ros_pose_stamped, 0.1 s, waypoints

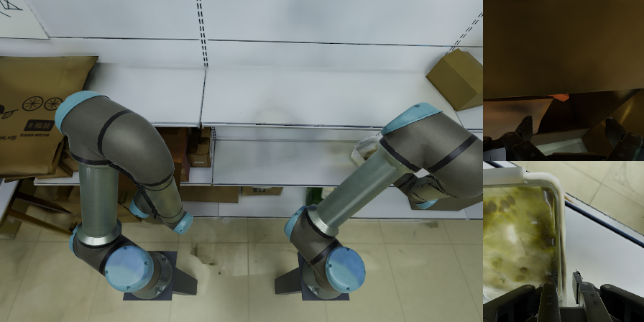R 512 -649 125, 32 0 -95, -44 89 -14, 20. L 479 394 228, 64 43 -63, -32 90 29, 88. Camera -80 9 1193, 48 -2 -87, 0 -100 2
right_pose: {position: {x: 0.5123, y: -0.6486, z: 0.1252}, orientation: {x: -0.233, y: 0.959, z: -0.037, w: 0.157}}
right_gripper: {position: 0.0204}
left_pose: {position: {x: 0.4786, y: 0.3940, z: 0.2277}, orientation: {x: -0.095, y: 0.899, z: 0.201, w: 0.378}}
left_gripper: {position: 0.0876}

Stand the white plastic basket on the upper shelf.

right_pose: {position: {x: 0.5122, y: -0.6485, z: 0.1234}, orientation: {x: -0.232, y: 0.959, z: -0.036, w: 0.161}}
right_gripper: {position: 0.0206}
left_pose: {position: {x: 0.4791, y: 0.3937, z: 0.2285}, orientation: {x: -0.094, y: 0.899, z: 0.201, w: 0.378}}
